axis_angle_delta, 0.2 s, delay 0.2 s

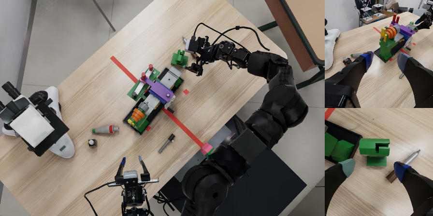R 376 -196 64, 55 36 -75, 54 -84 -1, 72. L 215 238 218, 75 -61 -26, -63 -78 0, 44. Camera 67 239 1402, 17 -16 -97, -69 -72 0

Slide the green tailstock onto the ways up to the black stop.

right position: 0.4 0.1 -0.6; rotation: -0.32 0.85 -0.42 1.2
left position: 0.0 0.0 0.0; rotation: 0.64 -0.75 -0.14 0.1; gripper: 4.4
